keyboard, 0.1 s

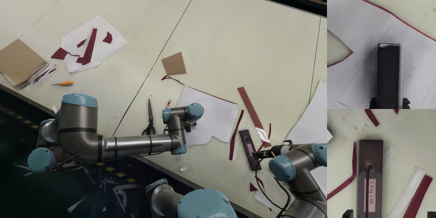R 540 764 -9, 0 100 1, -99 0 -15, 88. L 152 891 178, 0 100 0, -8 0 100, 30. Camera 920, 0 95 31, 100 0 0

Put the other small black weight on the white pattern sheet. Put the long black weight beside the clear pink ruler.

L> z25
